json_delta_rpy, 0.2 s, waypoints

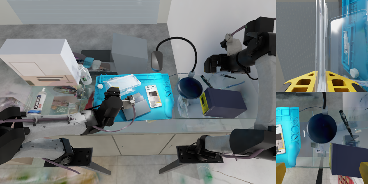R 280 -351 301, 47 2 -88, 0 -100 -2, 94. L 273 88 156, 95 -12 -29, -28 5 -96, 8. Camera -114 2 762, 52 -3 -85, -2 -100 2

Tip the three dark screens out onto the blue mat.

{"right": {"position": {"x": 0.2, "y": 0.1, "z": 0.3}, "rotation": {"roll": -0.2, "pitch": 0.2, "yaw": 0.1}}, "left": {"position": {"x": -10.0, "y": 0.2, "z": 70.0}, "rotation": {"roll": -11.8, "pitch": 3.7, "yaw": 1.6}, "grip": 0.00}}
